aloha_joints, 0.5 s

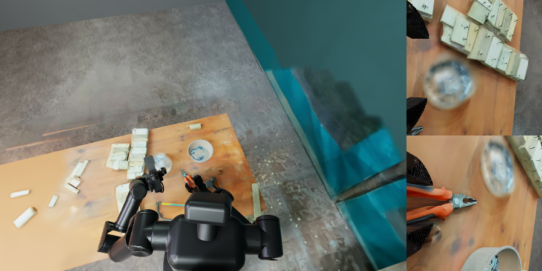R joints -7 -12 47 -97 -18 38 -12, 408 91 20, 61 47 -64, 61 -79 0, 55. L joints 7 34 2 -130 95 48 82, 402 309 179, 55 24 -80, 40 -92 0, 85. Camera -129 28 1473, 53 0 -85, 3 -100 2
[0.123, 0.594, 0.029, -2.264, 1.655, 0.844, 1.425, 0.81, -0.130, -0.209, 0.821, -1.684, -0.311, 0.667, -0.213, 0.52]

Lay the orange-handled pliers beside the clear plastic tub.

[0.123, 0.594, 0.029, -2.264, 1.655, 0.844, 1.425, 0.81, -0.127, -0.223, 0.800, -1.839, -0.346, 0.809, -0.250, 0.14]
